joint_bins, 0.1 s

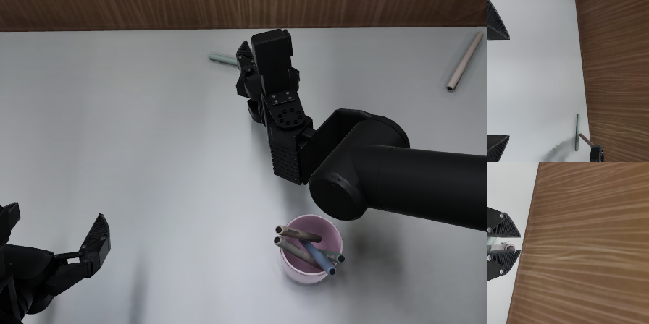R joints -76 -21 116 -76 -98 -17 -40, 663 -14 130, 87 23 -43, 25 -97 0, 17. L joints 22 18 17 -160 47 80 21, 373 235 204, 80 -9 -60, -13 -99 -2, 108. Camera 167 -25 872, 37 4 -93, 1 -100 -4

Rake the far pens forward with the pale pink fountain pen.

132 124 124 119 134 129 121 0 128 128 128 128 128 128 128 255
